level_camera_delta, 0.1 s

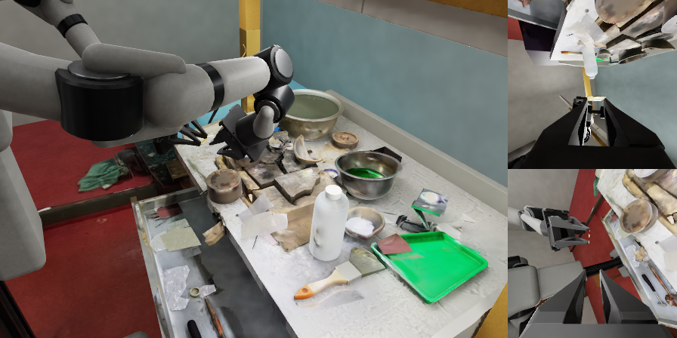R -75 410 677, -68 59 43, 60 79 -13, 22. L -124 436 753, 86 35 -37, 43 -13 89, 26. Camera 839, 0 57 82, 100 0 0

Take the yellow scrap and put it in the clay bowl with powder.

R499498511501503502500 L501496492501501499498
